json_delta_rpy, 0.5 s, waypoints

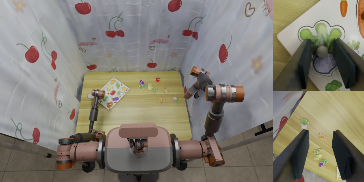R 397 -376 329, 5 8 -100, -66 75 3, 27. L 561 369 26, 34 10 -94, 24 -97 -2, 26. Camera -122 6 1382, 48 0 -88, -2 -100 -1

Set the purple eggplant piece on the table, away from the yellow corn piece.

{"right": {"position": {"x": 0.2, "y": 0.2, "z": 0.5}, "rotation": {"roll": 0.2, "pitch": 0.1, "yaw": -0.2}, "grip": 0.34}, "left": {"position": {"x": -2.6, "y": 1.6, "z": 20.8}, "rotation": {"roll": -0.1, "pitch": -0.4, "yaw": -0.2}, "grip": 0.33}}
